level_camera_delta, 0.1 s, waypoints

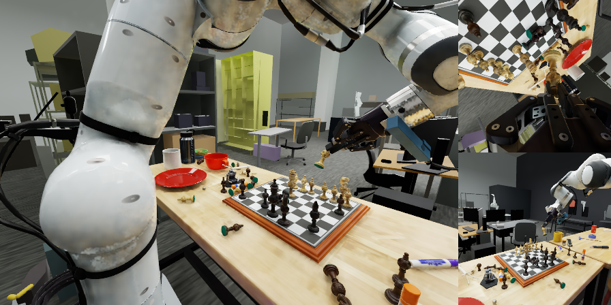R 307 130 548, -55 64 54, -81 -57 -15, 15. Camera 370, 0 25 97, 100 0 0

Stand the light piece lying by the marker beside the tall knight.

R561501524527472473485
